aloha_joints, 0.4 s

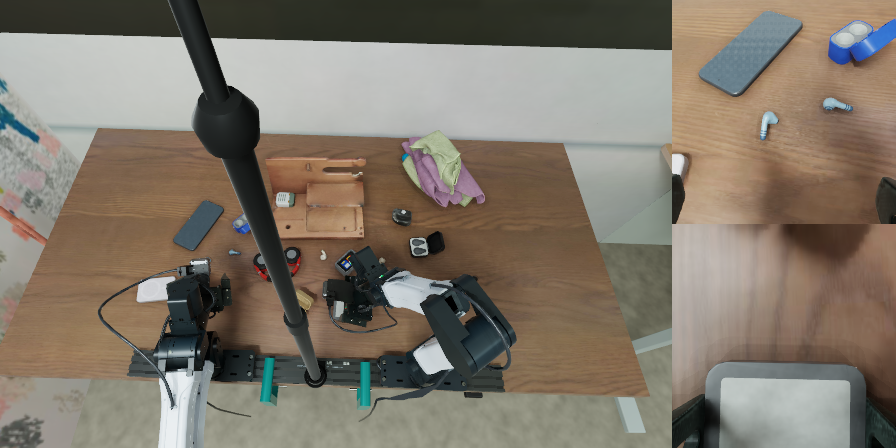R joints 36 83 26 -15 -22 -49, 162 -61 14, 2 46 -89, 100 -5 0, 69. L joints 5 1 10 -43 -6 2, 185 285 110, 81 18 -55, 15 -98 -9, 91. Camera -152 -36 1001, 49 0 -87, 3 -100 1
[0.081, 0.014, 0.170, -0.755, -0.096, 0.037, 1.00, 0.632, 1.441, 0.449, -0.262, -0.382, -0.848, 0.76]

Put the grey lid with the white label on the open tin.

[0.081, 0.014, 0.170, -0.755, -0.096, 0.037, 1.00, 0.587, 1.256, 0.521, -0.433, -0.365, -0.773, 0.71]
